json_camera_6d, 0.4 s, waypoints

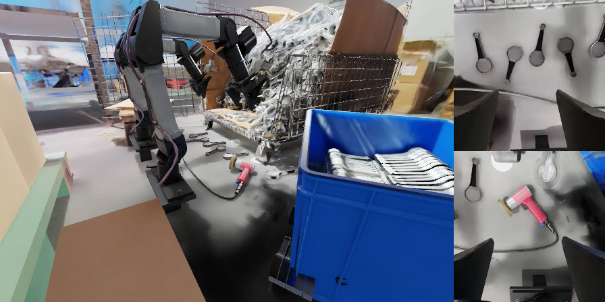R 66 -174 738, 45 66 60, 53 34 -78, 87. L -137 -309 1088, 49 65 57, 46 37 -81, 74. Camera 438, 0 -92 -39
{"right": {"position": [0.066, -0.174, 0.738], "rotation": [0.721, -0.665, 0.197, 0.528, 0.342, -0.777], "gripper": 0.087}, "left": {"position": [-0.137, -0.309, 1.088], "rotation": [0.738, -0.664, 0.120, 0.459, 0.365, -0.810], "gripper": 0.074}}

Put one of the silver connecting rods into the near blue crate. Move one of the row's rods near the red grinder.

{"right": {"position": [0.039, -0.110, 0.891], "rotation": [0.731, -0.682, -0.016, 0.368, 0.414, -0.833], "gripper": 0.087}, "left": {"position": [-0.070, -0.175, 1.154], "rotation": [0.725, -0.689, -0.024, 0.342, 0.389, -0.856], "gripper": 0.059}}
